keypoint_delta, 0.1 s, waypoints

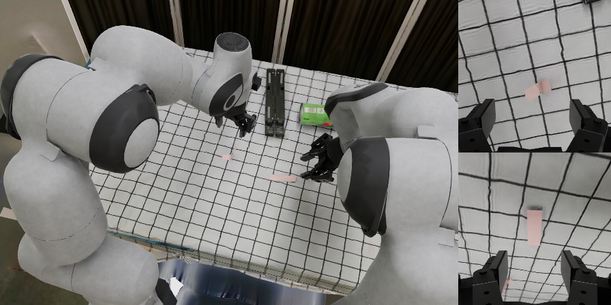R 213 993 533, -57 82 9, -9 5 -99, 45. L 5 956 636, -1 100 0, 88 0 -47, 62. Camera 1087, 0 86 50, 100 0 0

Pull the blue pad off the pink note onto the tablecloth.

R500500499500500505498499496 L499498499496499502504499498
